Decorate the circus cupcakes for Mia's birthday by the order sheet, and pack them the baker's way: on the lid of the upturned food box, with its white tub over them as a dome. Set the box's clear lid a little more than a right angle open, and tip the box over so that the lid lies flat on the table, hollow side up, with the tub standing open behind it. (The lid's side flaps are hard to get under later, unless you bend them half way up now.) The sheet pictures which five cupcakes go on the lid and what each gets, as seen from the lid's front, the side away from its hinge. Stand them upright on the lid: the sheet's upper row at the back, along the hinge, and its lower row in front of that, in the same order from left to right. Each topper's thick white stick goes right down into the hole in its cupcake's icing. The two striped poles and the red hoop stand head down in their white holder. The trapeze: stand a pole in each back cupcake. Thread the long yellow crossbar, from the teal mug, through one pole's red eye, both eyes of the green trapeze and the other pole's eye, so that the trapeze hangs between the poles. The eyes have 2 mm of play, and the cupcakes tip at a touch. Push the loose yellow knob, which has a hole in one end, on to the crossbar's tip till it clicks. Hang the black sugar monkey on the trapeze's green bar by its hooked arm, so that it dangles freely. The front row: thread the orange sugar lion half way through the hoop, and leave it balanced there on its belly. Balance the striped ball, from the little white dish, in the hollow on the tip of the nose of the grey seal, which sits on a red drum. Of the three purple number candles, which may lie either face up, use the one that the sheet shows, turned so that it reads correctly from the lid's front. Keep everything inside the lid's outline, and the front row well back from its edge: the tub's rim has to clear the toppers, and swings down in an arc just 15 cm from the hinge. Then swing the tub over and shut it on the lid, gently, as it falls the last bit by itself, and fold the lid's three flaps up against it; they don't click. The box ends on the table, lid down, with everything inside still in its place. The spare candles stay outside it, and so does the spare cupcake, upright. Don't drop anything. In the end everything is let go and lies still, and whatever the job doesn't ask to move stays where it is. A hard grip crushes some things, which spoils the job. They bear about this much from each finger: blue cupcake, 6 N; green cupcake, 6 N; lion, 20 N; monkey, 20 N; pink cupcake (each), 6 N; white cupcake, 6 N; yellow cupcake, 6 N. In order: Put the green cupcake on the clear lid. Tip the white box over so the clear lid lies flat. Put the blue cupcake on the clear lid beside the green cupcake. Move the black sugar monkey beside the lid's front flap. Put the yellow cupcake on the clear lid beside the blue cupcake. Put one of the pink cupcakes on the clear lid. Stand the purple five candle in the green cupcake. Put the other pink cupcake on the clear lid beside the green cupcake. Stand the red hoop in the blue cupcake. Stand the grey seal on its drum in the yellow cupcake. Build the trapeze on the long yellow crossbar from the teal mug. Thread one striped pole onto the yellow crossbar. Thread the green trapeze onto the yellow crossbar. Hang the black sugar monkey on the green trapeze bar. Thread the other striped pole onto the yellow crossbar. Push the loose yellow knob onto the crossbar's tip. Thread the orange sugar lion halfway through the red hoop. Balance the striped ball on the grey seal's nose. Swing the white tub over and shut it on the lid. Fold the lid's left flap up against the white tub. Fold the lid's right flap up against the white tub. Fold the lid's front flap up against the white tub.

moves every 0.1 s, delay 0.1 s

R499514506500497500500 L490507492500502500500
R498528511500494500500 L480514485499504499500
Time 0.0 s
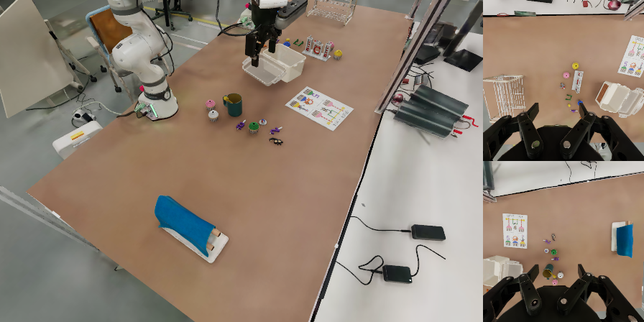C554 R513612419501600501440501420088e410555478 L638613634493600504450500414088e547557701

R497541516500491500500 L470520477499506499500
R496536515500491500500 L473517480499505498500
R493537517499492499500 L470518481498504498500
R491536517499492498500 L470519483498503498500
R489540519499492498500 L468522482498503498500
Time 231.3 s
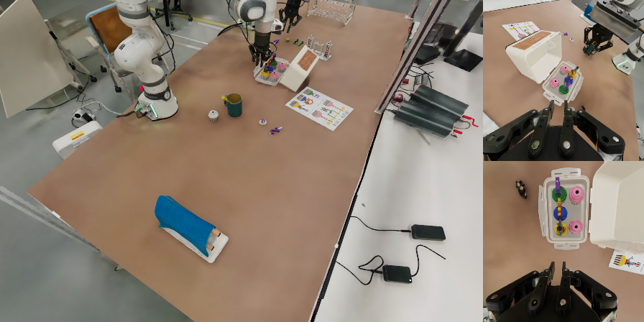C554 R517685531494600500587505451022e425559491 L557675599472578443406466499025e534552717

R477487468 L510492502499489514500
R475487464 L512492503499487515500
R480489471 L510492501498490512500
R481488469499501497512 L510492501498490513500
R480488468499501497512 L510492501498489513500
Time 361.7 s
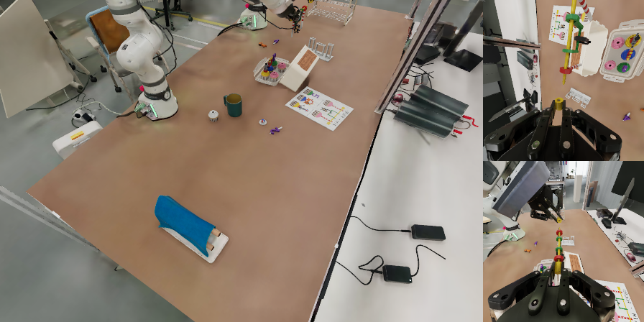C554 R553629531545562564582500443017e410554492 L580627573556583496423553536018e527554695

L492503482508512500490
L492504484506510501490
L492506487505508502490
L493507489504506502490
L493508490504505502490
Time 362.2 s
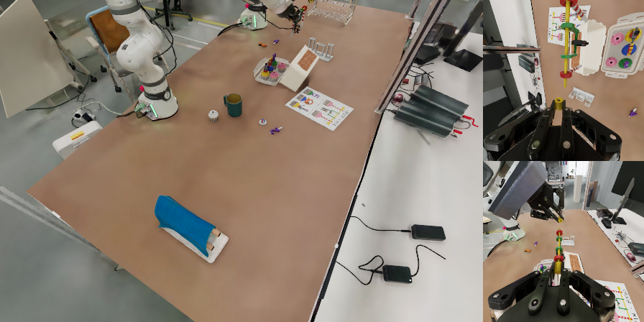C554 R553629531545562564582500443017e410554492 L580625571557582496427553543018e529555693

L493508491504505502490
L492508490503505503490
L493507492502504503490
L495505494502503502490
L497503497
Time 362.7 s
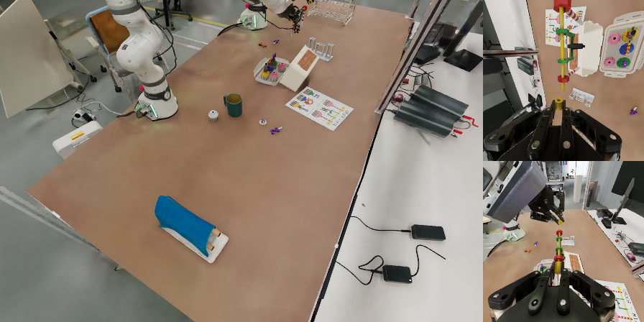C554 R553629531545562564582500443017e410554492 L579627569557582496428551547018e529556691

L498501499
hold
L499499502
L499499502
L499500502
L499500502
L499500502
L499500502
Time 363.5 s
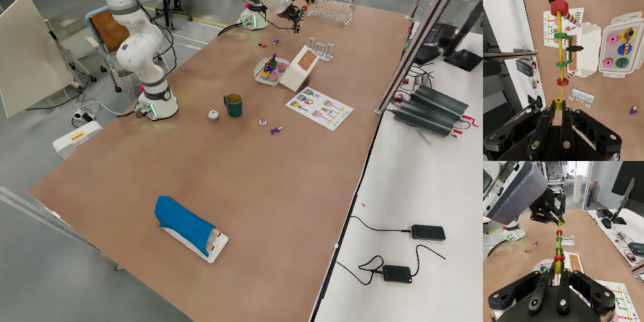C554 R553629531545562564582500443017e410554492 L578627568556583496428550549018e530556690

L500500502
L500499502
L500499502
L498501501
L496503500499499500490
L496503500
L495505499
L495507498498498500490
L495507498
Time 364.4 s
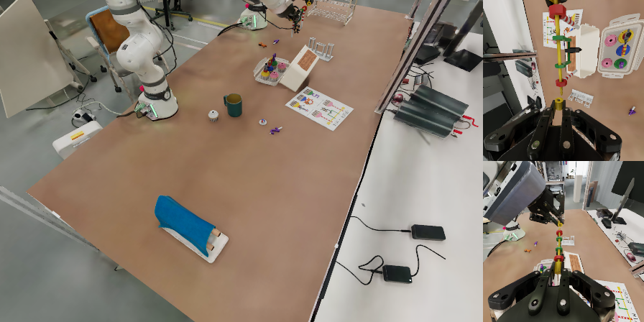C554 R553629531545562564582500443017e410554492 L577628568555583496428550549018e530556690

L496507499
L498507499
L499507499
L499506499
L499506499
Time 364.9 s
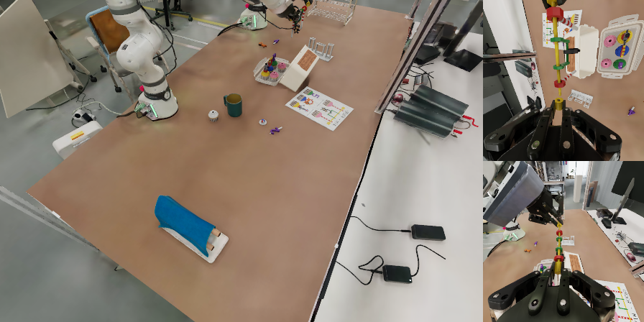C554 R553629531545562564582500443017e410554492 L577628568555583496428550549018e530556690

L499505498
L499504497
L500502497
L501501497
L501500497
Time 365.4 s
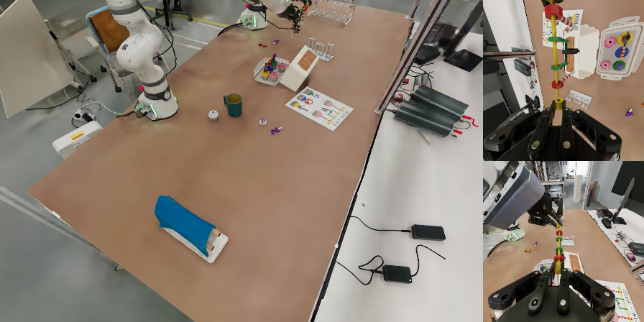C554 R553629531545562564582500443017e410554492 L576630568555584497427550546018e530556690

L502499497
L502499498
L502499499
L502499499
L502499500
L502499500
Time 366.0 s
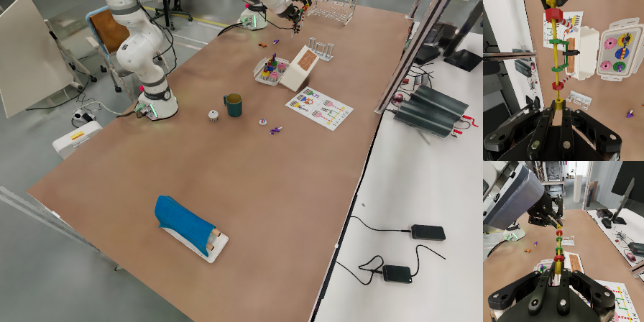C554 R553629531545562564582500443017e410554492 L576630567555583496427550546018e530556690

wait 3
L501501501
L501502501
L501502501
L501502501
L500501499
L499500497
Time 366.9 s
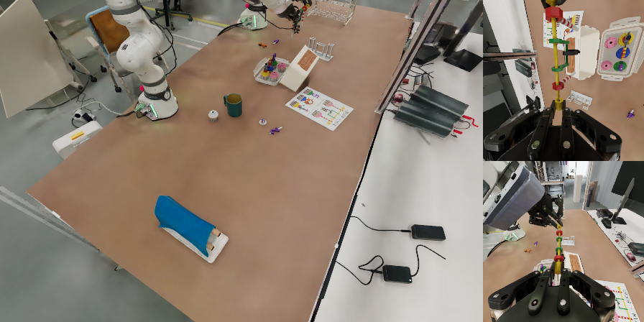C554 R553629531545562564582500443017e410554492 L576630567555583496427551547018e530556690

L497500495
L496500493
L494500492
L493499490
L493498491
L495497492
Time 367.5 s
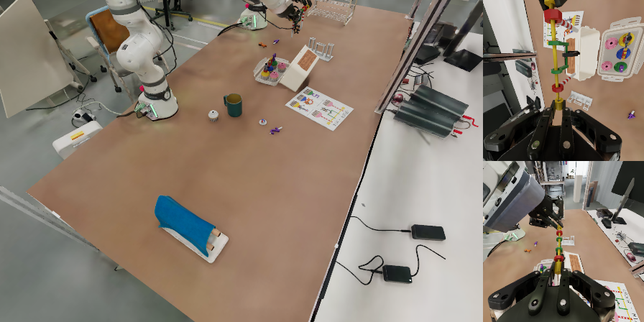C554 R553629531545562564582500443017e410554492 L576631566556583496428551547018e530557689

L496497494
L496498495
L496498496
L496498496
L496498497
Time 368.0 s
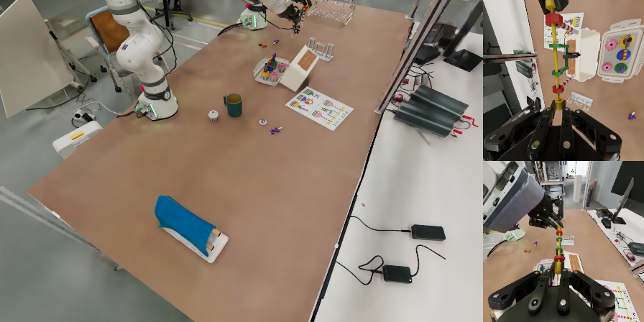C554 R553629531545562564582500442017e410554492 L576630565556583495428551547018e531557688

L496499498
R500500502 L498499499
hold
hold
L498500499
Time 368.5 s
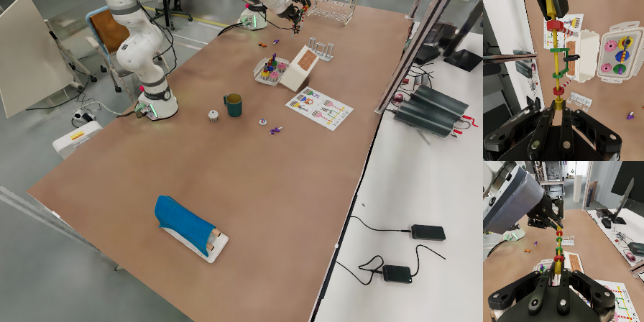C554 R553629531545562564582500442017e410554492 L575630565555583496427551547018e531557687

L497500497
L496500496
L496500495
L496499495
L497499495
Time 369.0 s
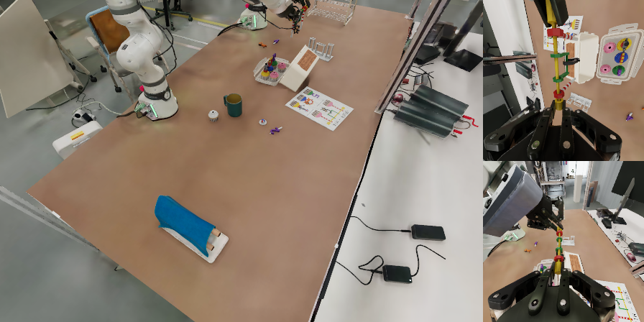C554 R553629532545562564582500443017e410554492 L573630563555583496427551547018e531558686

L497499495
L497499495
L497499495
L497499495
L497499496
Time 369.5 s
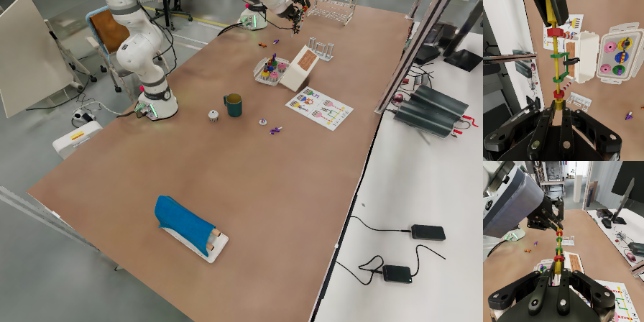C554 R553629531545562564582500443017e410554492 L574630563556583497427550546018e532558685

L497499496
L497500497
L497500497
L497500497
L497500497
L497500497
L497500497
L497500497
L497500497
L498500499
L499500500
L500500502
L501500504
L501500504
L501500504
L501500504
L501500504
L501500504
L501500504
L501500504
L501500503
L502500503
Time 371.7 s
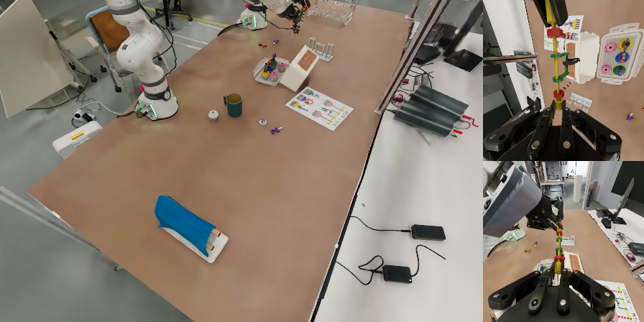C554 R553629531545562564582500443017e410554492 L573630563556583496428551546018e531558686

L502501502
L502501501
L502501501
L502501501
L502501501
L502501501
L502501501
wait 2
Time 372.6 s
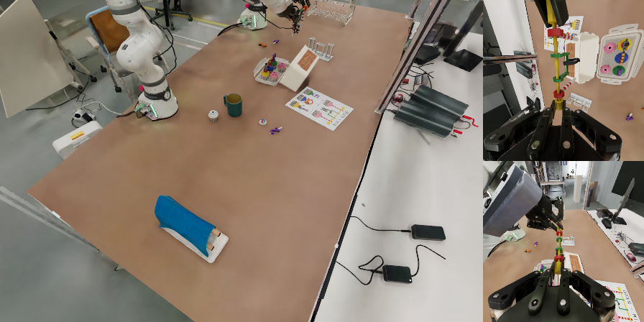C554 R553628532545562564582500443017e410554492 L573630564555583495427551546018e531558687

hold
L502501500501500500515
L501501500501500500515
L501501500501500500515
R501500498 L501501501501499500506
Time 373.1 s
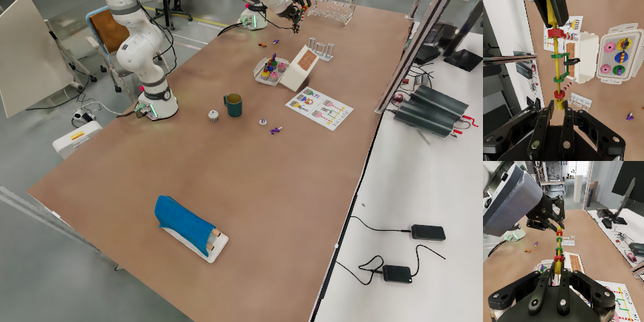C554 R553629532545562565582500443017e410554492 L574630564555583495428551547030e531558687

R501499497
R501499497
R501499497
R500500497
R500500497
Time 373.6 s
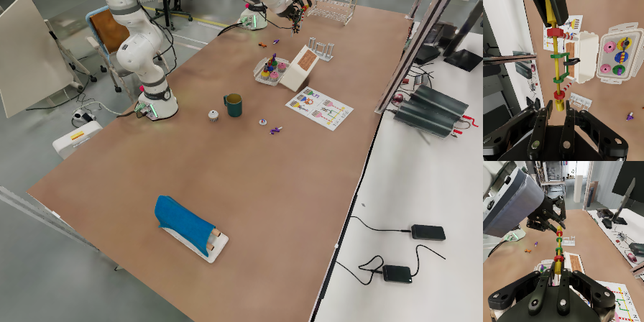C554 R553629532545562565582500443017e410554492 L574630564555583496427550547033e531558686

R500500497 L500498500
hold
L497492504
L493486507
L490478511
L488472515
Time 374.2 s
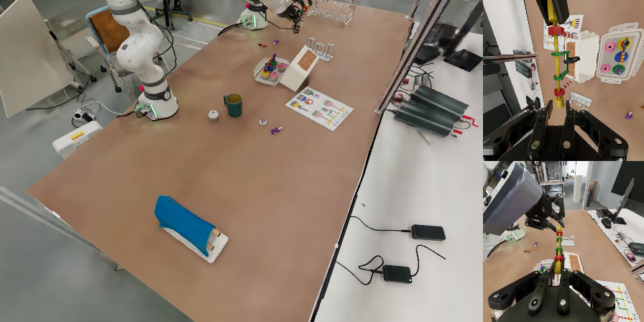C554 R553629531545562564582500442017e410554492 L574629564555583497427550546033e531557687

R491509507501499500490 L488474524497501503500
R482519514 L489480532494501505500
R477527518501498499490 L488499537491500509500
R475532521501498498490 L488518539488500511500
R478528517501499497490 L490527536488500510500
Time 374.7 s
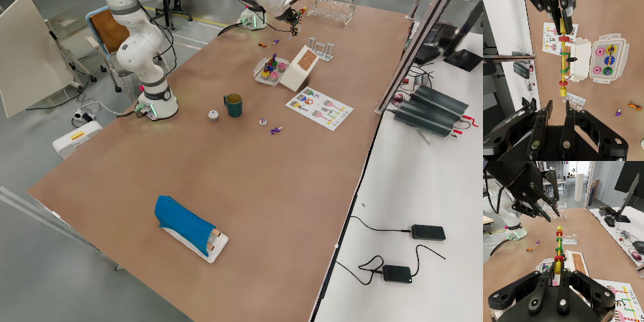C554 R550633534543562566583502444017e410554492 L568622569548588492422546543033e526555694

R481526513500500497490 L489536536488500509500
R483524510500500497490 L488539535488499509500
R483524510500500497490 L485542534488499509500
R486519508500500497490 L490533530491499506500
R487521508500500497490 L490533529491499506500
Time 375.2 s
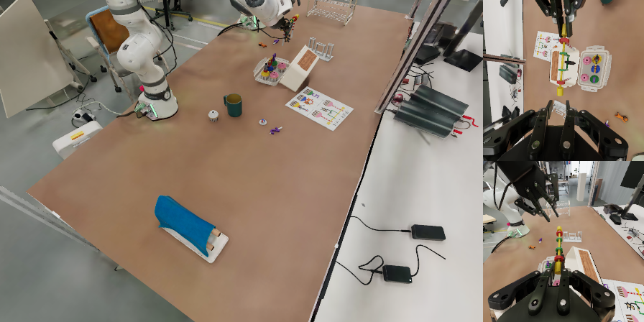C554 R545643539542562567584503445017e410554493 L562635577534592481415538537033e519552706

R488522508500500497490 L489534527491499507500
R488526509500500497490 L486539527490500508500
R490523508500500497490 L490532524492500506500
R491525507500500497490 L489534524492499506500
R492526507500500497490 L488535523491499507500
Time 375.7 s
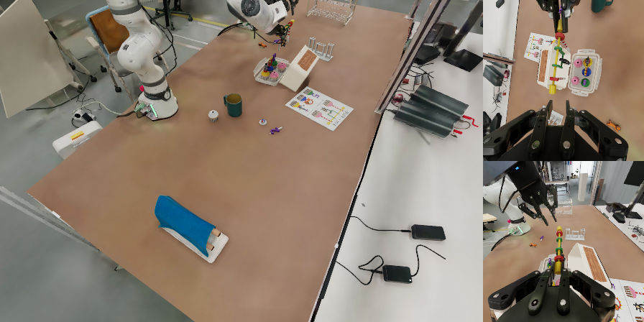C554 R541650541542561567584502446017e411554493 L557648583524594474411532533033e516552712

R492529507 L485539524491499508500
R493524506 L489533522492499506500
R494525505 L490534523492499506500
R495525504500500497490 L489535522492499507500
R496528504 L487539523491499508500
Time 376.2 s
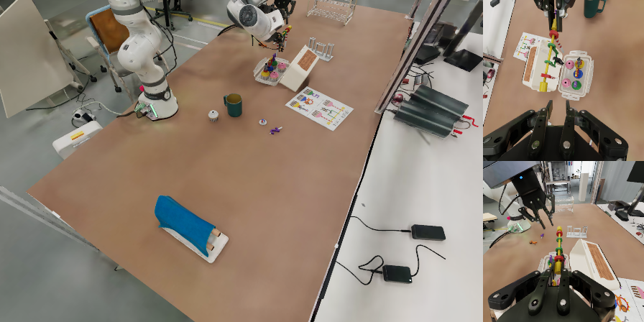C554 R539659543541560568584502447017e414555493 L551661588514594467408524530033e516552714

R496524503 L491532521493499506500
R497524503 L491535520493499507500
R498522502 L491538518492498508500
R498523503 L489543518492498510500
R498519503 L493538517494498507500
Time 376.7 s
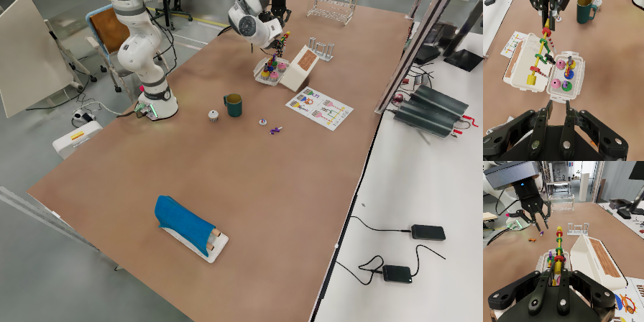C554 R539667543542560569585502447017e419557492 L545673593502592460405514528033e518551713

R499520503 L496537516494498507500
R499519502 L498533514494498507500
R500518502 L499532513493498508500
R500516503 L500530511494499507500e505504473
R501514503 L502527508495499505500e503504475
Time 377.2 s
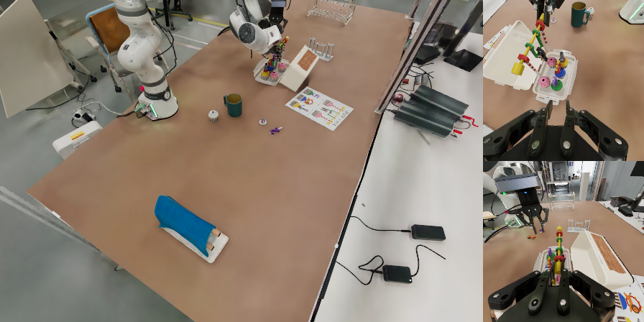C554 R538673543541560569585502447017e423558491 L540685597490588454403503526033e523552707

R501513503 L505520506497499503500
R502513503 L506513503
R502513503 L508506502
R503513503 L507503504
R503512504 L506502506
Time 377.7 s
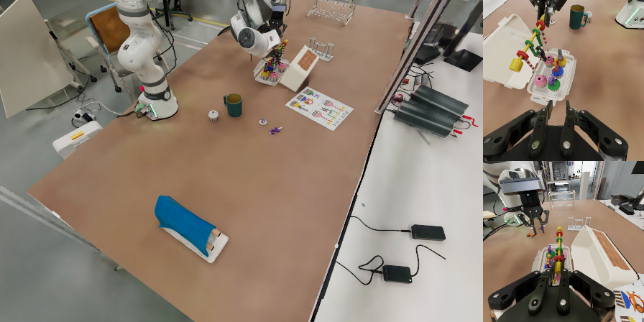C554 R538678543541560569585502447017e425559491 L539690597486586450403500526033e524553701

R503512504 L506503507
R503511504 L505503507
R502508503 L504503506
R502505503 L502502506
R502503503 L501501505
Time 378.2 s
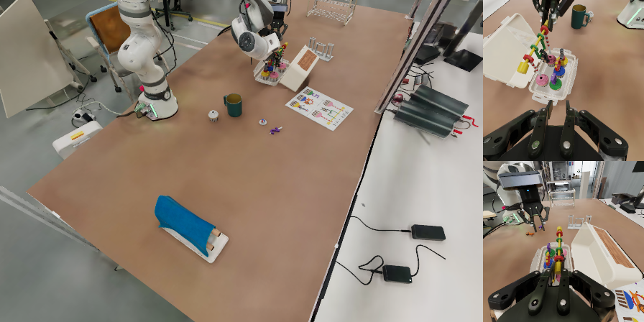C554 R538681543541560569585502447017e428561490 L541691598487586450403500525033e524553701

R502501503 L500500503
R502501503
R501502503
R500502502 L500498500
L500498500
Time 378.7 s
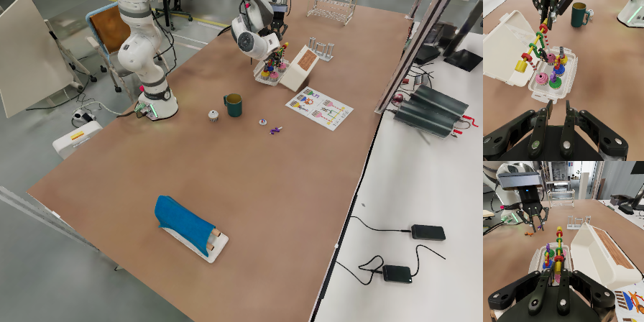C554 R538681544543559568584500446017e428561491 L541691599487586451403499525033e524553701

L501498500
L501498500
L500498500
hold
hold
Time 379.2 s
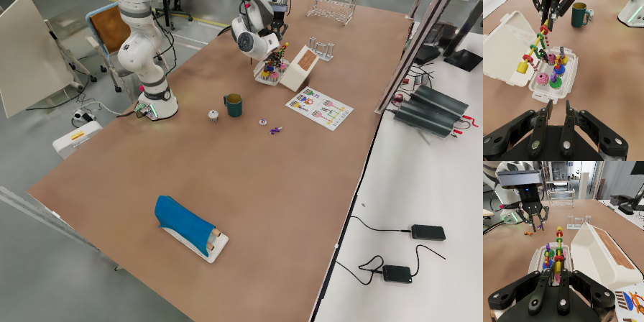C554 R538682544543559568584500446017e429561491 L541691599487586450403500525033e524553701

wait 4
R500501499501500500490
R500502499502500499490
R500503499503500499490
R500503499503500498490
R499502500503499498490
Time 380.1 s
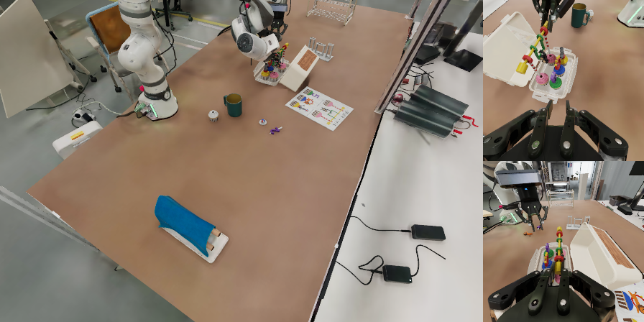C554 R538682544544559568584500446017e429561491 L541691599487586450403500525033e524553701

R499500501503499499490
R499499502503499499490
R499497502503499499490
R499497502503498499490
R499498501
